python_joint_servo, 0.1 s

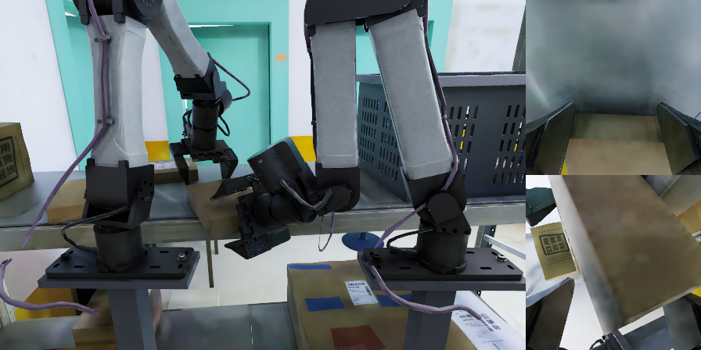R joints 77 109 14 64 34 107, 145 97 13, 71 57 -42, -31 -28 -91, 86. L joints -14 100 59 -35 -13 -40, 320 168 23, 29 17 -94, 47 -88 -1, 87. Camera -415 8 285, 95 3 -31, 3 -100 -1
right.servo_j([1.347, 1.901, 0.247, 1.125, 0.600, 1.870])
right.gripper.move(0.086)
left.servo_j([-0.242, 1.752, 1.036, -0.605, -0.235, -0.705])
left.gripper.move(0.087)

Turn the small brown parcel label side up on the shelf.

right.servo_j([1.347, 1.891, 0.248, 1.137, 0.587, 1.866])
right.gripper.move(0.087)
